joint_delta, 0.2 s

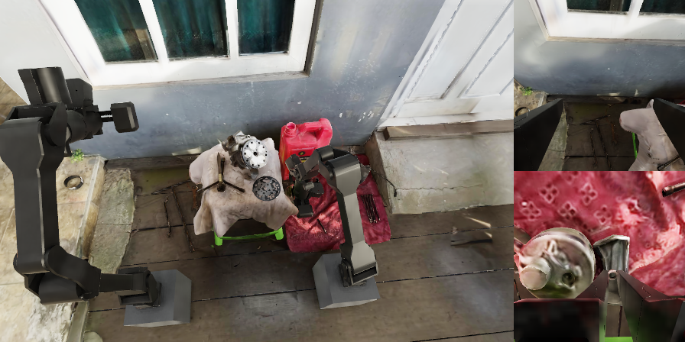R joints 15 135 63 -20 0 104, 321 -215 -251, -3 -1 -100, -100 -1 3, 7. L joints 0 81 109 -68 0 -1, 349 303 293, 77 0 -63, 1 -100 1, 86. Camera -126 -22 762, 52 -3 -85, -9 -100 -2

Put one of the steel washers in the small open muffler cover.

R509510491522497506495
